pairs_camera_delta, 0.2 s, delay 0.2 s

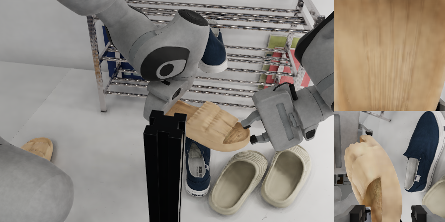R 205 51 717, -88 43 22, 46 63 63, 52. L -2 0 797, -20 68 70, -50 54 -67, 76. Camera 704, 0 -77 -64

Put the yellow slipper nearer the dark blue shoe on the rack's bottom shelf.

R: position x=-7 y=+10 z=+4 rotation rx=-0.6 ry=+0.0 rz=+0.2 grip=+1 | L: position x=+0 y=+0 z=+0 grip=-41
